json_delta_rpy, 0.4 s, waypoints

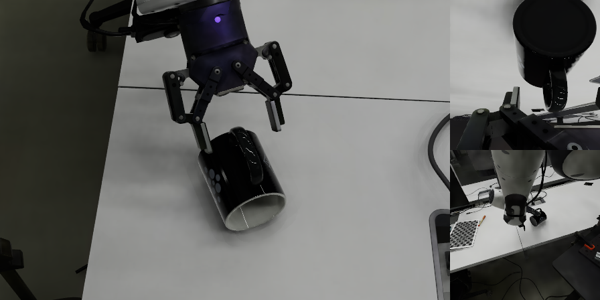R 515 102 107, 7 -75 -66, 100 9 0, 82. Camera 368 -336 806, 15 52 -84, 96 -27 0

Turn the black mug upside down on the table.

{"arm": {"position": {"x": -2.2, "y": -1.7, "z": -0.2}, "rotation": {"roll": 0.3, "pitch": 2.9, "yaw": -0.1}, "grip": 0.44}}
